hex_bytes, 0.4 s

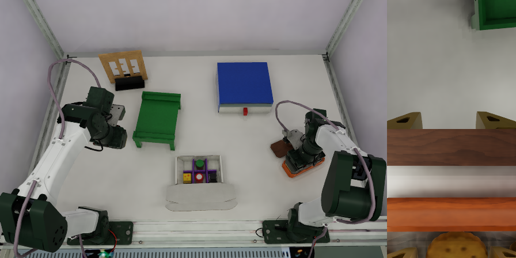R 352 929 390, 0 100 2, 91 -1 42, 39. L -254 801 416, 4 97 25, 99 0 -17, 31. Camera 954, -1 87 50, 100 1 0

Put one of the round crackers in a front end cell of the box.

8017F180280080C7FBACF800800800800800800ABC
